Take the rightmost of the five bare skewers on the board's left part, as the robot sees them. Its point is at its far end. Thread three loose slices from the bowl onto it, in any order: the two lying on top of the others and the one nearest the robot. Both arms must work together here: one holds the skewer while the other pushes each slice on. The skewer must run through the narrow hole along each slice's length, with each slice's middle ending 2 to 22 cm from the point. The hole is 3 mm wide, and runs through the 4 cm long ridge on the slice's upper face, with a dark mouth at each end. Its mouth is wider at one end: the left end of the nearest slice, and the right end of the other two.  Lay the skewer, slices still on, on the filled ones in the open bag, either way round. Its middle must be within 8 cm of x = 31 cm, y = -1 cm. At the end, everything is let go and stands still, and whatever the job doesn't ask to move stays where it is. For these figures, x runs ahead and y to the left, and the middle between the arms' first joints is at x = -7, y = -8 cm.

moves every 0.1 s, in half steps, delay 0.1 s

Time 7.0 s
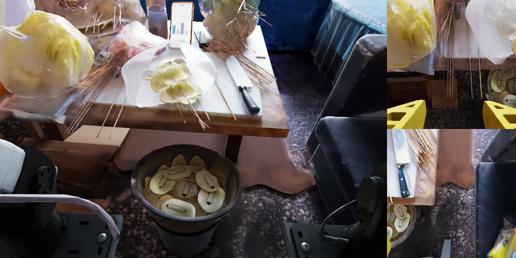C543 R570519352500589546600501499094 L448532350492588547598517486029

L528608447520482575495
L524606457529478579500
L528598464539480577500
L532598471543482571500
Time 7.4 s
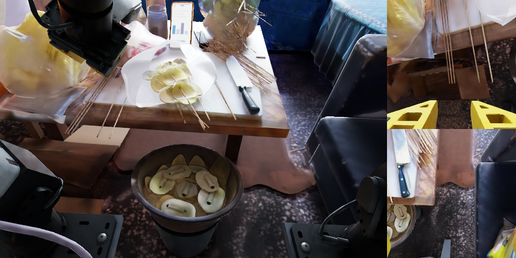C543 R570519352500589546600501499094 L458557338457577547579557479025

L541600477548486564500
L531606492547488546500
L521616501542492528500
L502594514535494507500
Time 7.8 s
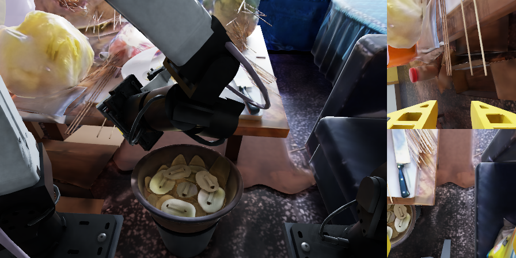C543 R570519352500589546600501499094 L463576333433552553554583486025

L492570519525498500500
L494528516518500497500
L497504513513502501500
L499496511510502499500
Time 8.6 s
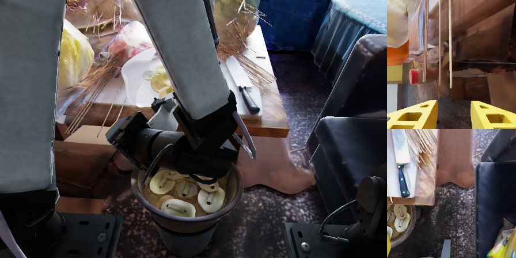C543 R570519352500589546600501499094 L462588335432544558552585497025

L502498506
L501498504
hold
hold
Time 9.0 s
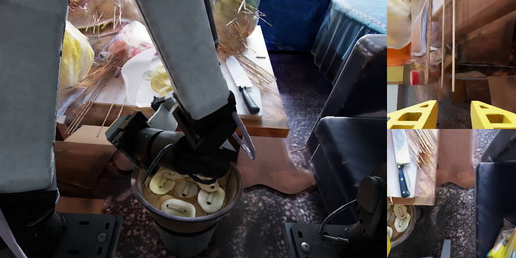C543 R570519352500589546600501499094 L462588335432542559552586498025

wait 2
L488508518
L474516534
L459516540495500505500
L454512537490504511500
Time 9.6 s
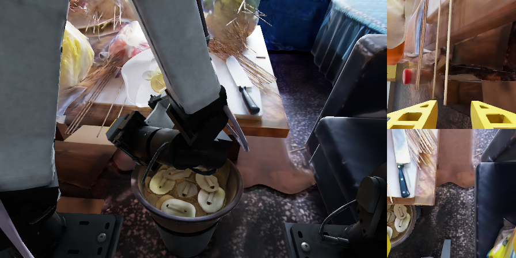C543 R570519352500589546600501499094 L460591339432544558556583503025

L462506530490508511500
L466502521491510513500
L477496514493510512500
L484494508494508510500
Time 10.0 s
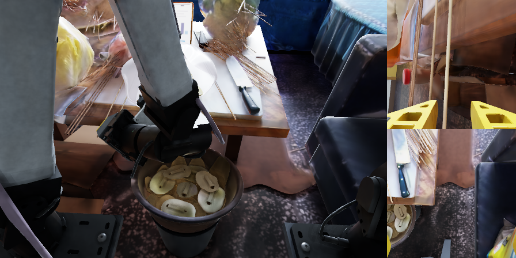C543 R570519352500589546600501499094 L454595344431544557555584501025

L491492506496508507500
L497490503497506505500
L499488502
L501490502
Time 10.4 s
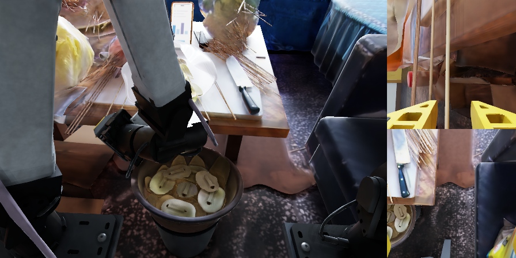C543 R570519352500589546600501499094 L452595345430543557552586498025

L501490502
L501490502
L500492500
L500496500
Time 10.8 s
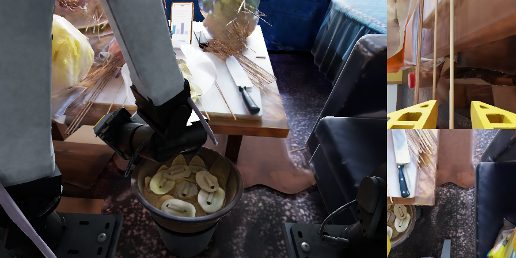C543 R570519352500589546600501499094 L452594345431543558552586498025

hold
hold
hold
L500500500499500498476
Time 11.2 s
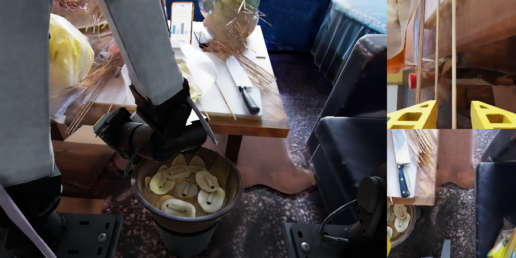C543 R570519352500589546600501499094 L452594345431543558551586497025

L500500500499500498476
L500500500500500500494
hold
hold
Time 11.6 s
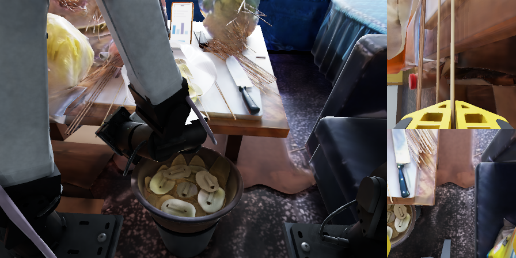C543 R570519352500589546600501499094 L452594345431543558551586497001

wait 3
L502494499
L502486499
L502478501
L507474502
L508480506505500495500
L511486510507500494500
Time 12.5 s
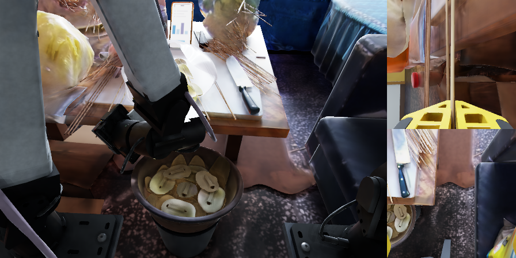C543 R570519352500589546600501499094 L451592344430544557550586495001

L511488510507500496500
L509488510507500496500
L509488510507500496500
L509488510507500496500
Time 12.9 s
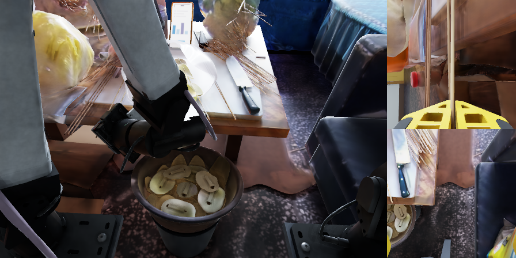C543 R570519352500589546600501499094 L451591344431544557551586495001

L509488510508500498500
L509490510508500498500
L509492510508500498500
L506492509508500498500
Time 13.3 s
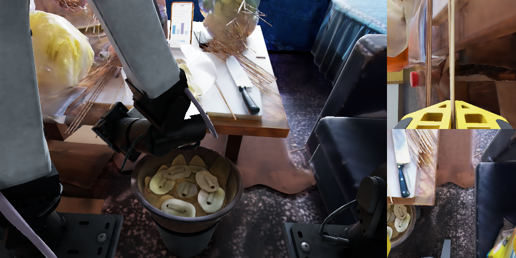C543 R570519352500589546600501499094 L452591344431545557551586495001

L506492509508500498500
L503494505506500498500
L502494506
L501496504
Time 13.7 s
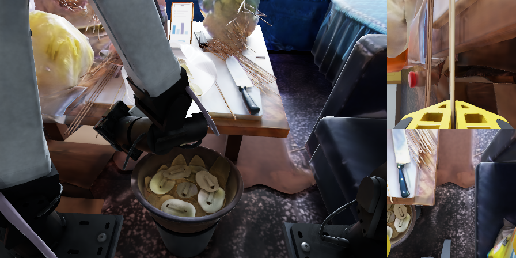C543 R570519352500589546600501499094 L452590345431545557553585497001

L501496502
hold
hold
hold
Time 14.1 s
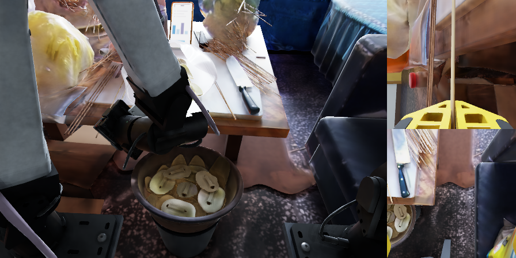C543 R570519352500589546600501499094 L452590345431544558552585498001

hold
hold
R478516485498490499460 L499500488500498500500
R456532472496482499460 L500498475500494500500
R424562456491466498460 L498496461500488500500
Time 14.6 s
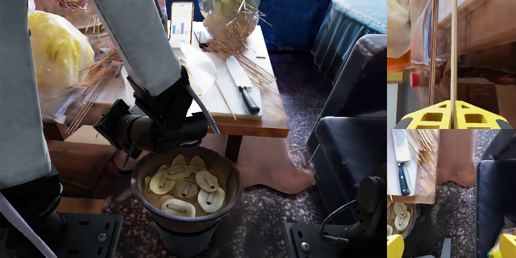C543 R567522350498590543600501502055 L451589344430543557550586498001

R403580447487456497471 L500500452503484495500
R391598439482450496483 L498510453500482492500
R389602440480450495500 L493522450494480493500
R391606439480452495500 L491508457487484483500
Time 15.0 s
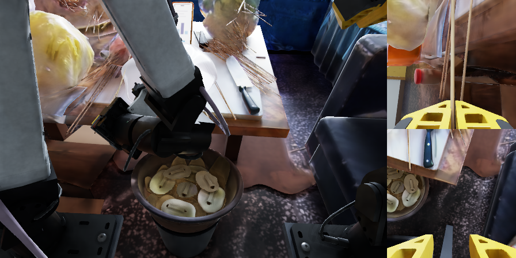C543 R549538340488594532595501531027 L453584340428539558552585507001

R393608439478454495500 L490490463482488470500
R393612439476456496500 L488454470478492446500
R393614437474458494500 L484434469472500433500
R392616435472458495500 L476446473467512428500
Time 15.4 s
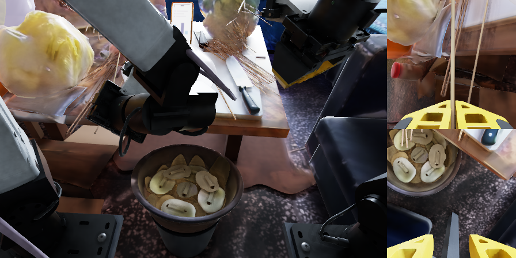C543 R531554331483597518583504556027 L455574341438552559572568516001

R396614432472458495500 L485470481463524429500
R396612432474458496500 L497494495463540431500
R393614431474456496500 L514508505465556429500
R401626447476458494500 L529518515465586439500
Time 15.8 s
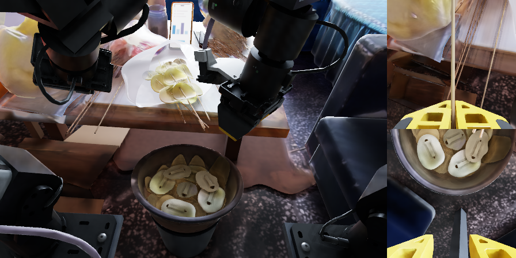C543 R510577321485599500561510578027 L444558343466572561594524523001

R412634463479462491500 L547522523467612446500
R431644489483466490500 L565524528474636463500
R441646505487466491500 L574516537484650471500
R450640515485468500500 L572508539494654477500
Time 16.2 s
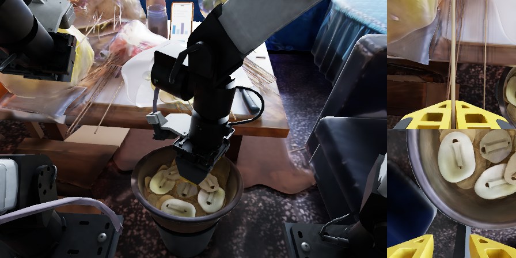C543 R499603318493599488548514587027 L440561347499585553599508487001

R450630515482468509500 L566500539503652479500
R459600509479474514500 L556496539511646479500
R467572507478478518500 L545490544517640477500
R471532510486486518500 L537488546521632476500
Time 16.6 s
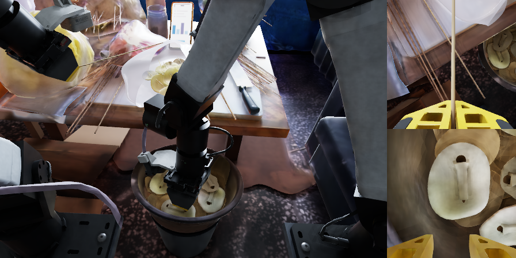C543 R495623318495597477536523590027 L442563351532590530574497432001

R471510510492490517500 L531490548523626476500
R475498507497494511500 L528490542524606475500
R477498508498498509500 L526494537524586473500
R481500507498498507500 L527496526522556474500
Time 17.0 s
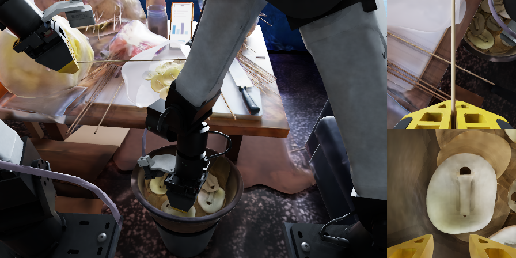C543 R494624319492596475532526591027 L441562356545589509531495405001

R483500506498498507500 L530498519520534474500
R487500505498500507500 L532496512514520474500
R493500504 L532496512509514473500
R497500503 L532496512507510471500
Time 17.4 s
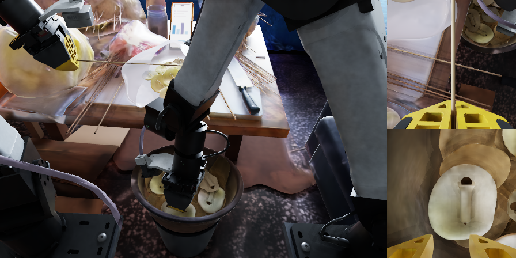C543 R491624319489596474531528591027 L440562357545589508520499402001

L532498510507510471500
L529498509506506474500
L525492510507504478500
L522490507506500482500
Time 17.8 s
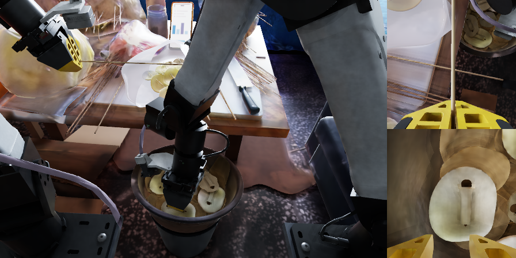C543 R491624319489596473531529591027 L442563357551586507515499401001

L518492506505500486500
L512494505504498491500
L507498502500498494500
hold
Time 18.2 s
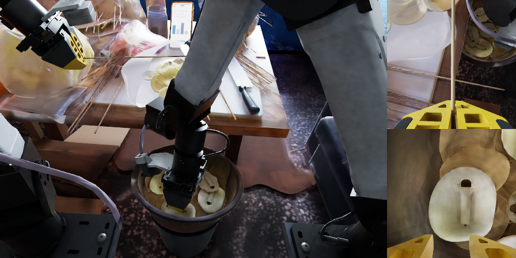C543 R491624319489596473531529591027 L444562358555583509515500401001

hold
hold
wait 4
R497516505
R492534508
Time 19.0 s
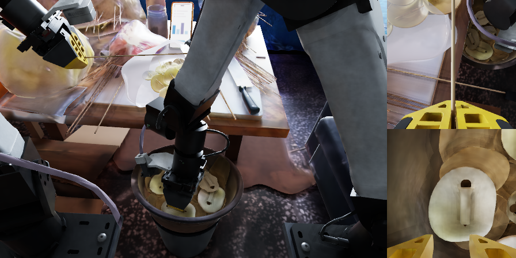C543 R491624320489596473531529591027 L445562359556582509515500401001

R492540508
R493538504
R492526502
R490520503
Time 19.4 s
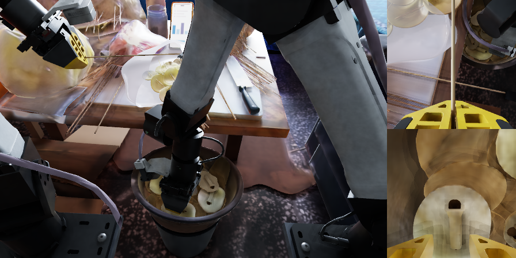C543 R489632321489596473531529591027 L445562359556582509515500401001

R494512500
R493510498
R495506495
R495506495
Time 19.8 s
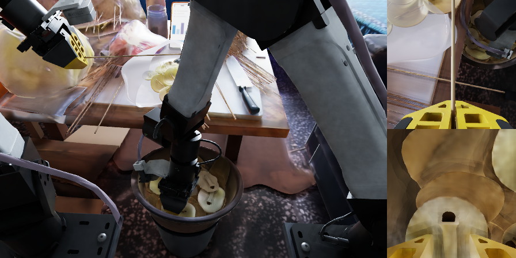C543 R489633322489596473531529591026 L444562358556582509516500401001

R495506497
R497506497
R497504497
R495504497
R498504499
R498504501
R498504501
R498504501
R498504501
R498504501
R498504501
R498504499
R498504501
R498504501
R498504501500498500474
R498504501502498499474
R500504492498498501491
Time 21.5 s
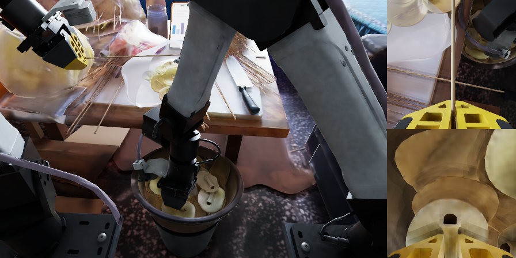C543 R488633323489596474532528591009 L444562358556582509516500401001

R502502491498498499492
R502502491498498499492
R502502493
R502502493
R499488498500498500492
R494474502501498504492
R499470502501498502492
R499464504
R501462504501498502492
R501462504
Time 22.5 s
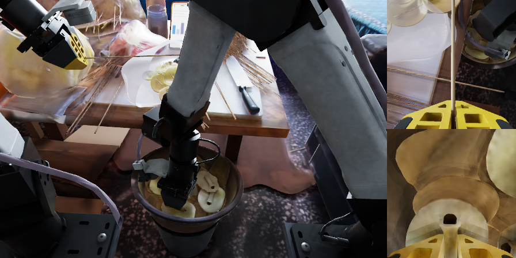C543 R489633322490596473531529590009 L444562358556582509516500401001

R496464509
R493466512
R495466512
R495468512
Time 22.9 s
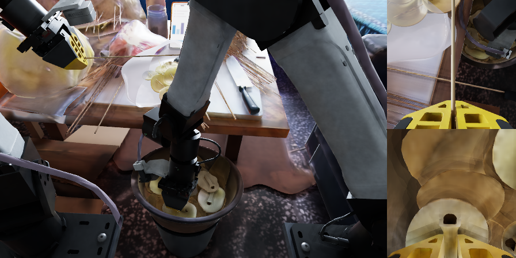C543 R489632322490596472531529590009 L444562358556582509516500401001

R495472512
R502484506
R508496498
R507502496
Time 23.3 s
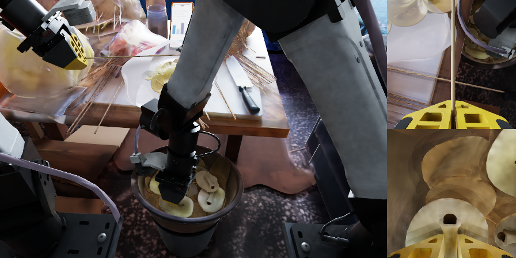C543 R488628323488596474530528591009 L444562358556582509516500401001

R504502499
hold
hold
R501472520509500496492
R500444541518500491492
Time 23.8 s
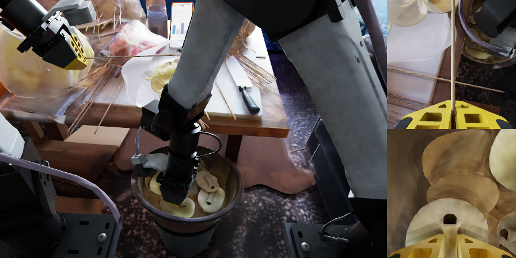C543 R488628322489596473530529591009 L444562358556582509516500401001

R510416522518500491492
R516402498515500494492
R535400468505500497492
R554406445497498497492
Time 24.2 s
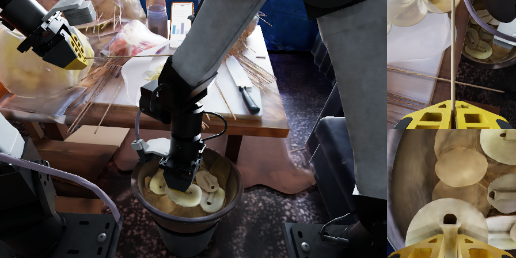C543 R493611322494597478531523592009 L444562358556582509516500401001

R563404471501492502492
R561396505508484508492
R560390548520474513492
R570390577529468515492
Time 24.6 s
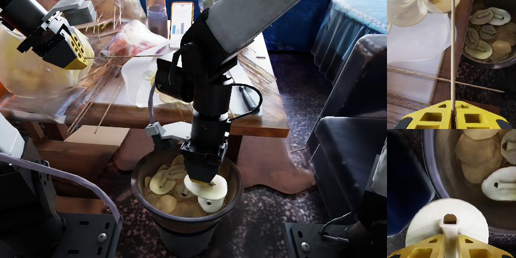C543 R505592318493597478525523594009 L444562358556582509516500401001

R573402599541460508492
R568410617553454505492
R565414638566450499492
R570414651573450493492
